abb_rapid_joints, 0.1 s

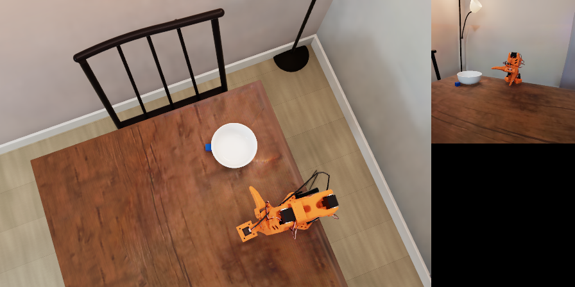R joints 4 -98 85 76 -79, 113 -18 44, 43 -4 -90, -6 100 -7, 114. Camera 229 -25 1198, -8 -20 -98, -93 36 0
MoveAbsJ [3.6,-97.6,85.2,76.3,-78.5], vmax, fine, tool0;
g_MoveTo 113.8;

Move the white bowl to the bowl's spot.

MoveAbsJ [9.5,-85.1,75.9,74.4,-71.4], vmax, fine, tool0;
g_MoveTo 98.7;
